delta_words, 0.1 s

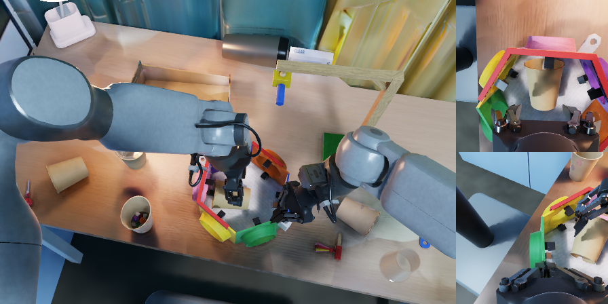R 99 992 278, -44 88 -15, -32 -1 95, 4. L 31 1003 353, 16 98 -8, 12 6 99, 71. Camera 1089, 0 91 41, 100 0 0

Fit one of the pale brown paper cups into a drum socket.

R close 4 L left 1 down 24 ccw 1 open 1
